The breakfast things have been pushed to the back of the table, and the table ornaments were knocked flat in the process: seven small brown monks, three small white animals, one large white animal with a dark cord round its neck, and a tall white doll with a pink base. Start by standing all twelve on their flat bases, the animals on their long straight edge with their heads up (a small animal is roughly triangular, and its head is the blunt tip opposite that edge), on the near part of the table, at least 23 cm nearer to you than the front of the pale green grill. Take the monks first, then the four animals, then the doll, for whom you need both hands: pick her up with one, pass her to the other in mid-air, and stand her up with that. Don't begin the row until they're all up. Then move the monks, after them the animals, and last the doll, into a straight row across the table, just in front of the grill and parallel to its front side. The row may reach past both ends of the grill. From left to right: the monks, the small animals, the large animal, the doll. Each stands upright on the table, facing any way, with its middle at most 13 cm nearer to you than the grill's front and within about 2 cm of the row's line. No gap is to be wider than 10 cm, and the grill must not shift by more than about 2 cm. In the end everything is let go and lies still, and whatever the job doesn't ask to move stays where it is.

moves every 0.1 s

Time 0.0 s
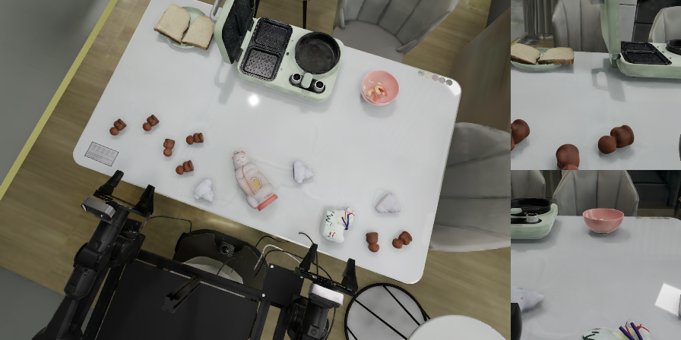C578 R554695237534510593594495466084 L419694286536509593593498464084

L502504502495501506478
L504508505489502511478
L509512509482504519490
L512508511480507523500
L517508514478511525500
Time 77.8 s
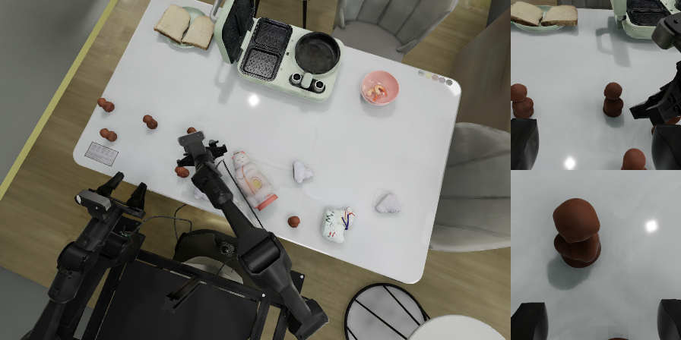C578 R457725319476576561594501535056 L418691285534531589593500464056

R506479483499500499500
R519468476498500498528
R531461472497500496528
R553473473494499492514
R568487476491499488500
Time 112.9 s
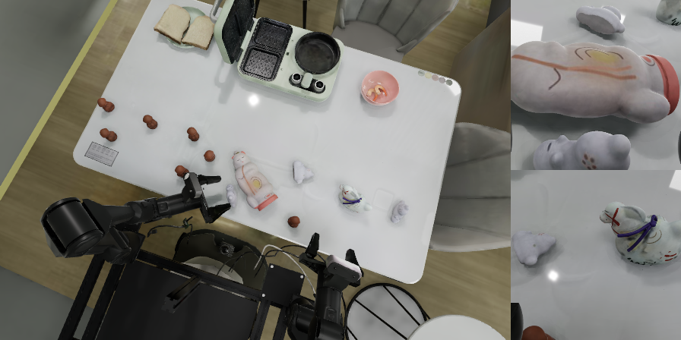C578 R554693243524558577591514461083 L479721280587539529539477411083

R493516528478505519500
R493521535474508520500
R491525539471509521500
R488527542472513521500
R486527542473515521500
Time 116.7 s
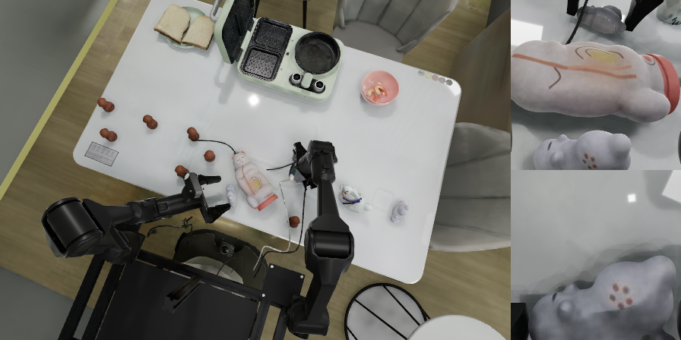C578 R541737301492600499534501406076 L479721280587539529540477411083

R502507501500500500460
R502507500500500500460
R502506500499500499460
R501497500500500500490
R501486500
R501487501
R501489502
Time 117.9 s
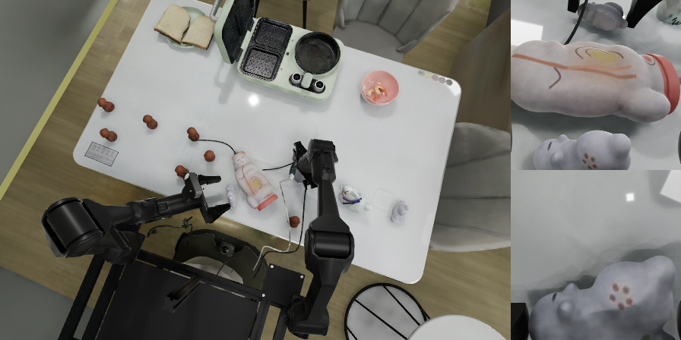C578 R541735301492600498534501406076 L479721280587539529540477411083

R501494502
R501497501
hold
hold
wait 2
R504487501505499498490
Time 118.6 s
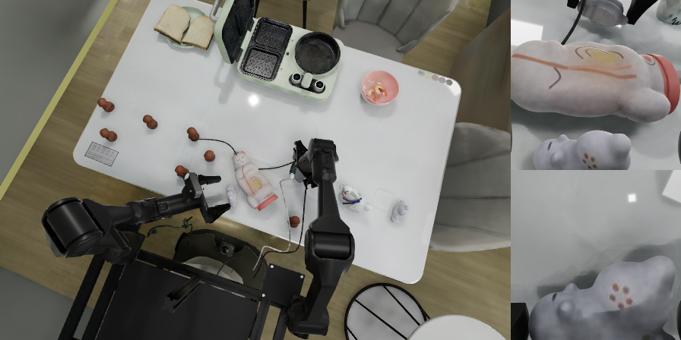C578 R541733301492600499535502406076 L479721280587539529540477411083

R508473503511498496490
R517458502520493491490
R525451502527488487490
R530447499533483482490
R531446497535481478490
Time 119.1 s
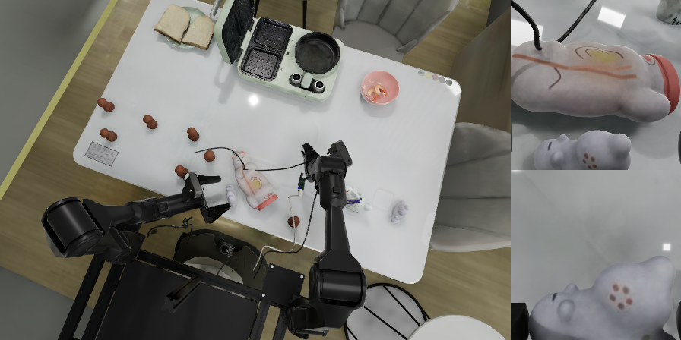C578 R547717299501597523545520413076 L479721280587539529540477411083

R537449495535480474490
R542452495535480471490
R552460494533482468490
R557465493531484466490
R562472490527486464490
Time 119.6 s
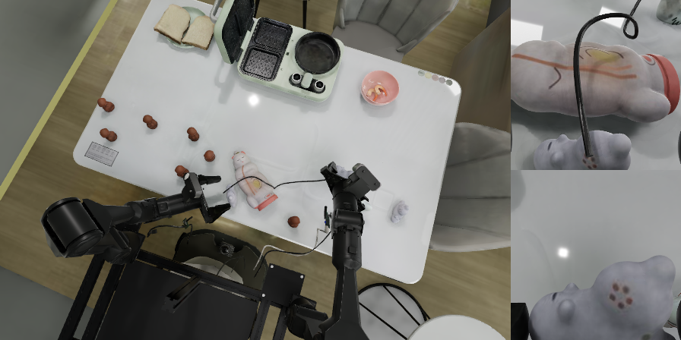C578 R568699288526572565574528439076 L479721280587539529540477411083

R564476488524488463490
R566486484519490463490
R566493481515492464490
R565502477511493467490
R565507475509495470490
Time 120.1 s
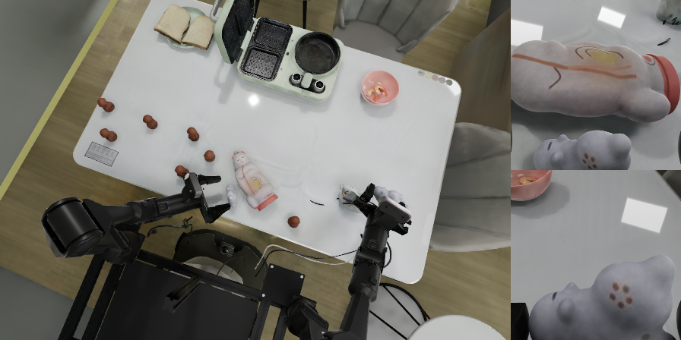C578 R595698275546547575585502447076 L479721280587539529540477411083

R563518473507497476490
R560524471506498481490
R557527468507500485490
R555527466508501487490
R546527465509501489490
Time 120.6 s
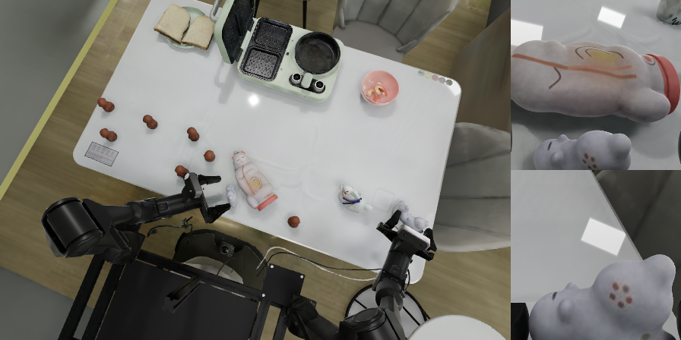C578 R622715256557538573581482445076 L479721280587539529540477411083

R538526466510502490490
R527522475511501491490
R519519482510501492490
R511518492508500494490
R507519498505500496490
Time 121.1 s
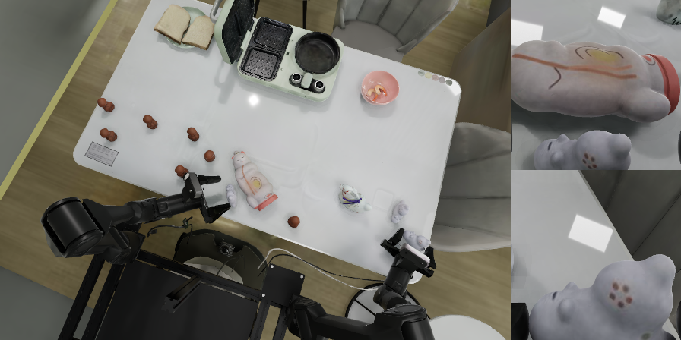C578 R630731244560537571579480443076 L479721280587539529540477411083

R504514502505500497490
R503510503505500497490
R503505502506501497514
R501505502506501499509
R500505501505502500507
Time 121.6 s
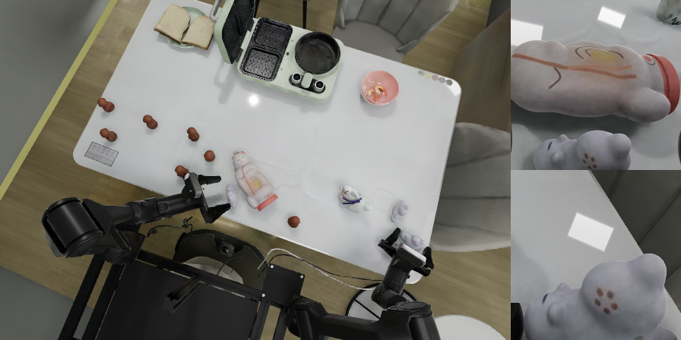C578 R631735244560537571580479443082 L479721280587539529540477411083

R500502502505501499500
R500502503505500498500
R500501503505500498500
R500501503505501498500
R500501503505500498500
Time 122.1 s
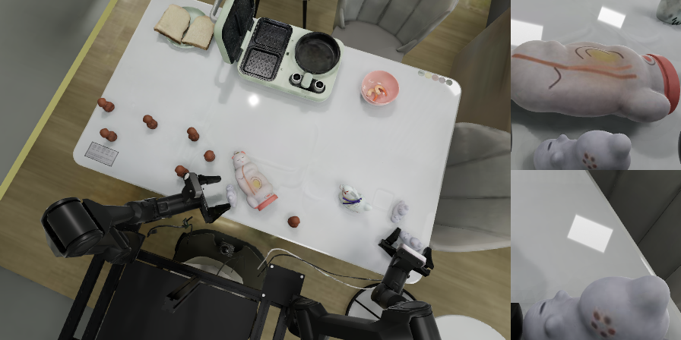C578 R631735244561535571579480442083 L479721280587539529540477411083

R500501503504500498500
R499500502
R499500502
R499500502
R499499502
R494490496501500500500 L507501496493503504500
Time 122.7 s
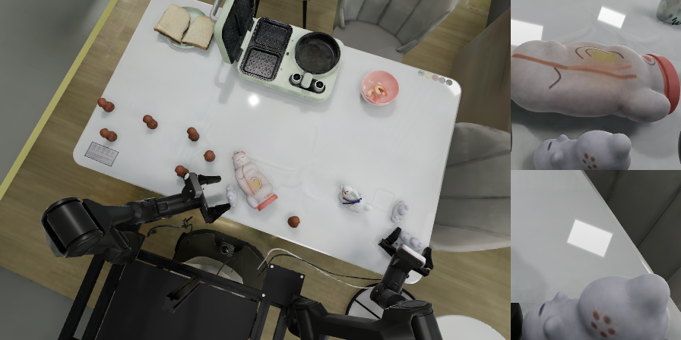C578 R631735245561534571579481441083 L479721280587540529540477411083

R489480491 L513502492487505509500
R479465484 L524505485478507516500
R473450482502500499500 L532506479474509522500
R466439488500501496500 L533508475474507524500
R475455495501501497500 L526506482482502521500
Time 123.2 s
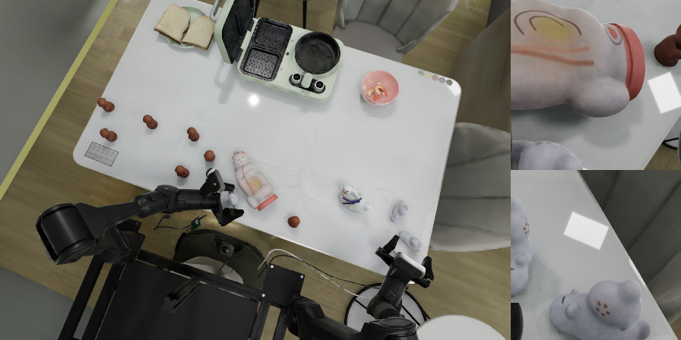C578 R623723238562537569578478442083 L489722274580560506536460416083

R472456497499503496500 L523508484484499520500
R481470500501502498500 L519509490488497519500
R470464501500503496500 L527514488489497514500
R479474502502503497500 L520511496495496508500
R487483501503502498500 L512505503500496503500
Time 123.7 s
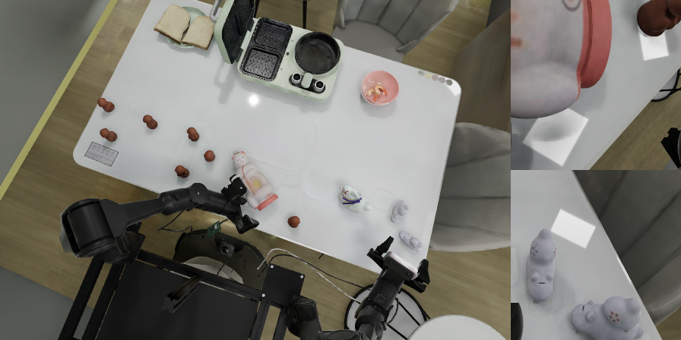C578 R612710237566537566575469442083 L499727264565575487542450424083

R498492500504502500500 L505498510504495500500
R501494501505502501500 L503496512505495500500
R501495501505502501500 L503496513505495500500
R501495501505502501500 L503496513505495499500
R501495502504501500500 L503496512505495499500
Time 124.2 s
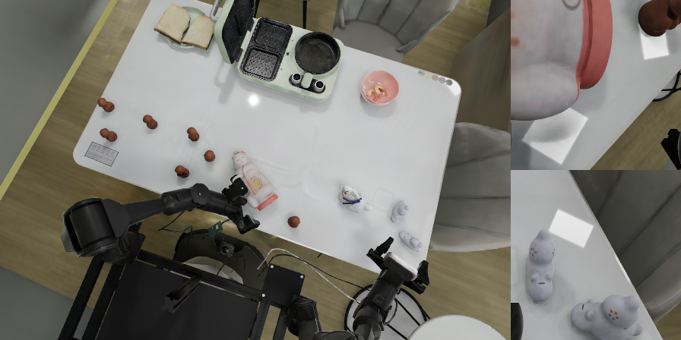C578 R612709237567537565574471440083 L499728264564576487543450425083

R501495502503500499500 L502496511505496500500
R500496502 L502496508503497499500
R500498501 L502496506502498499500
L501496504
L501497503
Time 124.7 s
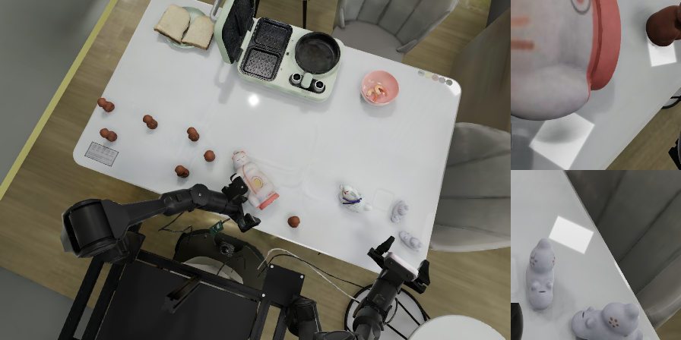C578 R612708238567535566574471439083 L500728266564576491545452425083

L501498501
hold
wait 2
R490494501499501500500 L501486500500500496500
R480487501497502499500 L503472500499500492500
R464479500497502499500 L505454502500498486500
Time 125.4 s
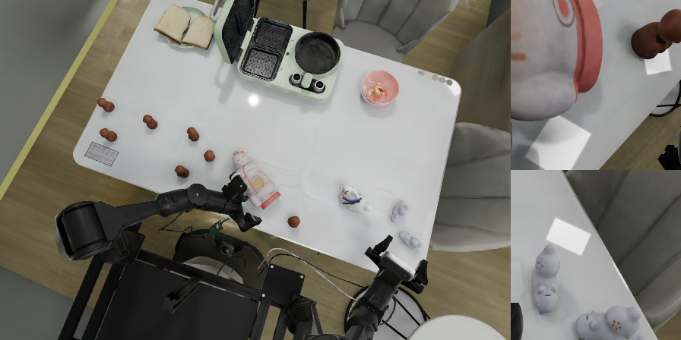C578 R607704238568534565573469439083 L501721267569572493543451424083

R453476498497503499500 L506443502500497483500
R442477498501500500500 L509440515502488482500
R437480496503498502500 L510442527504480483500
R432485494508493507500 L505457539503470489500
R430491492509489511500 L498470545501464495500
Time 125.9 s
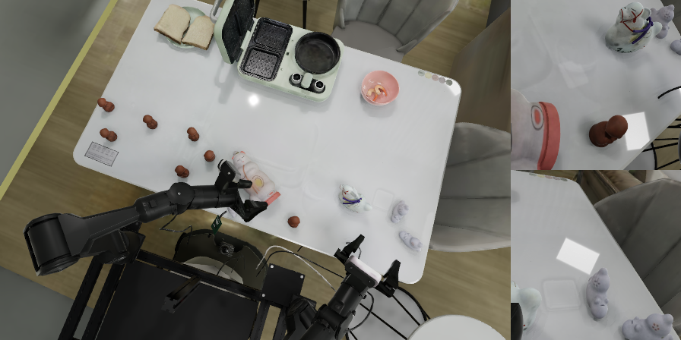C578 R584692239566527570575470441083 L505699276583555512546444431083

R434498490508485516500 L490490545497461502500
R440503489506482520500 L485502545493461506500
R453509489501483520500 L479510546490461510500
R462509490499485517500 L476515546488462513500
R479506493496492508500 L476521540485464514500
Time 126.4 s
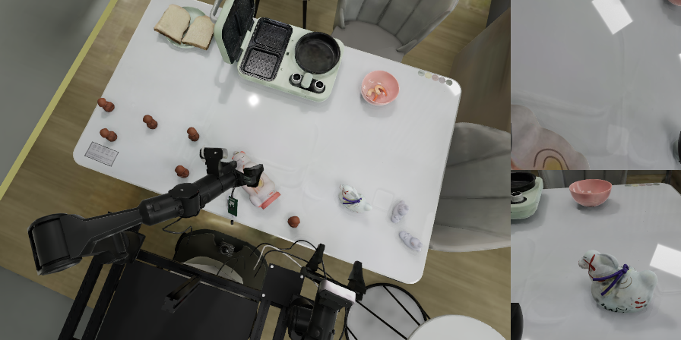C578 R558690236537527589592501461083 L497696296559563551580444476083

R492503497495496501500 L477522536484466515500
R500501499495499498500 L479527528479468516500
R504499500496501497500 L479531522475469516500
R504498500496501496500 L483536509471474516500
R504498500497501496500 L487539499469477515500
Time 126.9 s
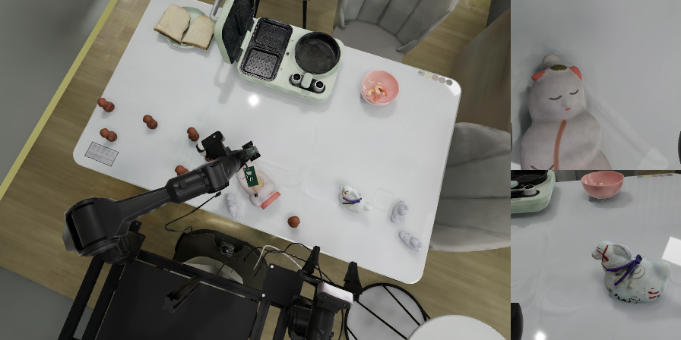C578 R555691235533529590594503465083 L490706305516590540585466541083

R504500501497500496500 L493543498477486511500
R503502501497500498500 L498545501486493507500
R502501500 L498532504495498504500
L498517506500501503500
L497506507502502502500
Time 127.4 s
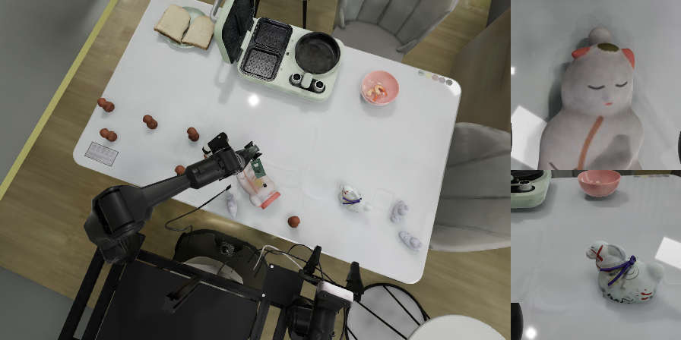C578 R556691235534530589594500465083 L489718303507597523581481556083

L497504506503502502500
L497504506503502502500
L497504506503502502500
L497504506503502502500
L496503504502501502500
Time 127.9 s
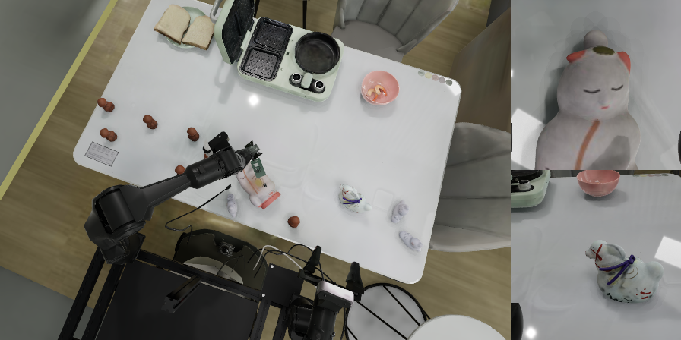C578 R556691235534531589593500464083 L490719304507597524582481554083

L496503503
L497502501
hold
hold
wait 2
L502507504500497500500
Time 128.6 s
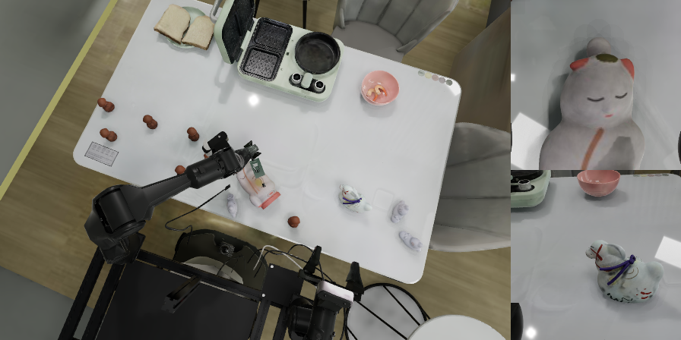C578 R556691235534531589593500465083 L489719304506597525582481554083

L503515508501495500500
L503524510500494500500
L503529511500494499500
L503528509500495499500
L503525506500497499500
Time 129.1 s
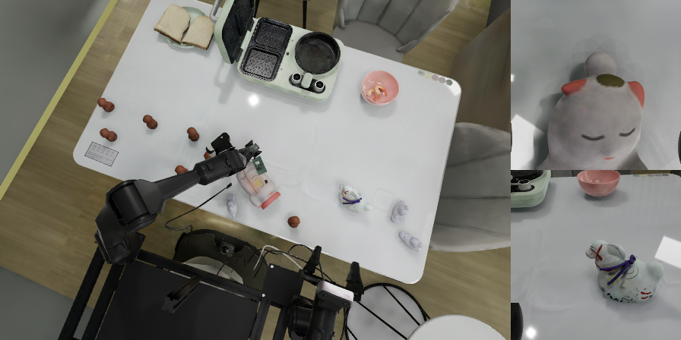C578 R556691235534531589593500465083 L489729308504597525579482558083

L502519504
L502515504
L501508503500499500460
L501503502500499500460
L500499500500499499460
